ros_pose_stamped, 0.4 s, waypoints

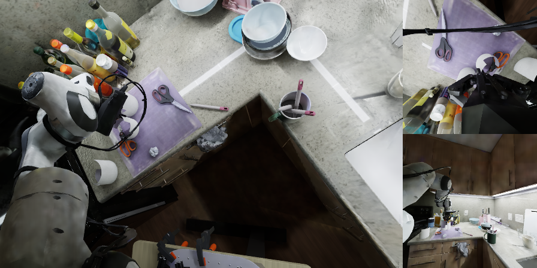R 625 299 126, 2 0 -100, -91 42 -2, 3. Camera 450 -201 852, 14 26 -96, 3 -97 -26
pose: {position: {x: 0.6253, y: 0.2993, z: 0.1264}, orientation: {x: -0.538, y: 0.843, z: -0.006, w: 0.008}}
gripper: {position: 0.0033}

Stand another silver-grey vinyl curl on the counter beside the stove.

pose: {position: {x: 0.5443, y: 0.4441, z: 0.1236}, orientation: {x: -0.485, y: 0.875, z: -0.003, w: 0.000}}
gripper: {position: 0.0002}
